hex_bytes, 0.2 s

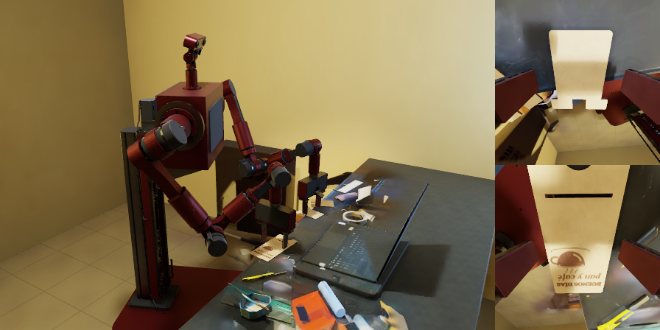R 102 837 1457, 0 100 0, 76 0 -65, 92. L 283 837 1744, 0 100 0, -68 0 -73, 92. Base. Camera 867, 0 34 94, 100 0 0

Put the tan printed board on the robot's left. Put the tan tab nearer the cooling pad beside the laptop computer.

80280081780080080001380080081A800800800014800800800
